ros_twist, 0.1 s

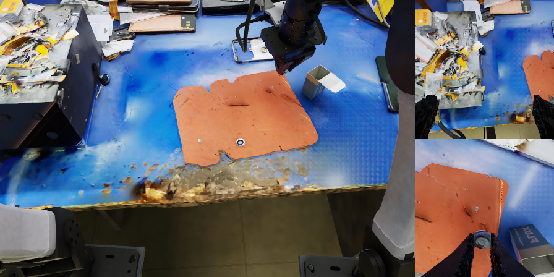R 390 -115 70, 8 3 -100, 42 -91 1, 18. L 275 273 318, 49 -1 -87, 0 -100 1, 94. Camera -82 -3 545, 53 6 -85, 6 -100 -3

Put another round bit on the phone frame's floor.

right_twist: {linear: {x: 0.123, y: -0.016, z: -0.017}, angular: {x: 0.03, y: -0.06, z: -0.23}}
right_gripper: {position: 0.014}
left_twist: {linear: {x: 0.000, y: 0.000, z: 0.000}, angular: {x: 0.00, y: 0.00, z: 0.00}}
left_gripper: {position: 0.094}
